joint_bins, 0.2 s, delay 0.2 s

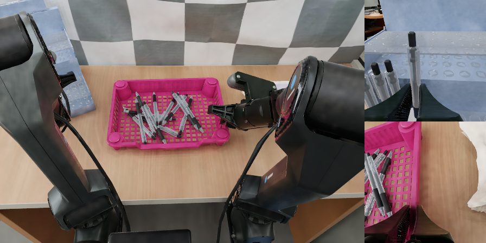R joints -21 78 -18 66 31 -73, 239 -132 44, 50 34 -80, 4 -93 -37, 7. L joints 27 93 -20 -3 -51 3, 324 345 112, 82 49 -30, 51 -86 -2, 9. Camera -192 1 581, 62 -3 -78, -2 -100 2

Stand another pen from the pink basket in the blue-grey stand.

128 128 128 128 128 128 3 129 134 129 130 121 124 12
